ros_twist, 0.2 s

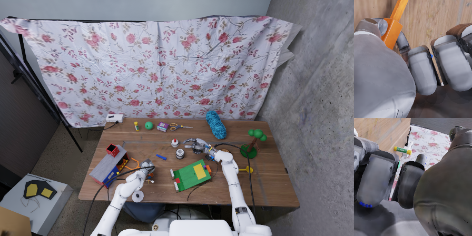R 595 3 217, -20 98 -6, -82 -13 56, 47, tips -62 -140 231, -59 -196 231, -26 -143 131, -7 -150 124, 12 -154 121. L 489 290 53, 30 56 -77, 88 -47 0, 15, tips -50 153 224, -51 177 225, -20 146 129, -1 149 124, 18 153 119. Camera -65 66 1251, 66 -1 -75, 0 -100 0

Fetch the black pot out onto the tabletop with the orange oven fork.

right_twist: {linear: {x: 0.000, y: 0.000, z: 0.000}, angular: {x: 0.00, y: 0.00, z: 0.00}}
right_gripper: {position: 0.048}
right_thumb: {thumb_x: 0.000, thumb_y: 0.000, thumb_z: 0.000}
right_index: {index_x: 0.000, index_y: 0.000, index_z: 0.000}
right_middle: {middle_x: 0.000, middle_y: 0.000, middle_z: 0.000}
right_ring: {ring_x: 0.000, ring_y: 0.000, ring_z: 0.000}
right_little: {little_x: 0.000, little_y: 0.000, little_z: 0.000}
left_twist: {linear: {x: -0.032, y: 0.022, z: 0.054}, angular: {x: -0.02, y: -0.09, z: 0.00}}
left_gripper: {position: 0.000}
left_thumb: {thumb_x: 0.000, thumb_y: 0.000, thumb_z: 0.000}
left_index: {index_x: 0.000, index_y: 0.000, index_z: 0.000}
left_middle: {middle_x: 0.000, middle_y: 0.000, middle_z: 0.000}
left_ring: {ring_x: 0.000, ring_y: 0.000, ring_z: 0.000}
left_little: {little_x: 0.000, little_y: 0.000, little_z: 0.000}
